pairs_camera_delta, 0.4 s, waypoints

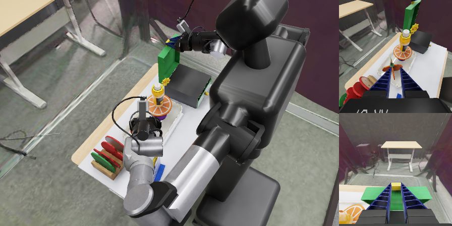R -7 -351 1271, -83 -19 52, 47 -74 48, 26. L -97 19 1092, -4 -36 93, 100 -3 3, 27. Camera 1182, 0 -55 -84

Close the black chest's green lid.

R: position x=+47 y=+22 z=-13 rotation rx=+2.0 ry=-3.6 rz=+2.4 grip=-4 | L: position x=+0 y=+0 z=+0 grip=+1
